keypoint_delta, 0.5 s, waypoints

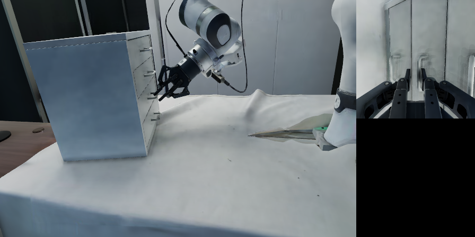R -86 217 758, -80 57 -21, -59 -81 3, 23. Camera 350, -3 38 93, 100 9 0

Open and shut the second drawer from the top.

R534441503503498488499490489
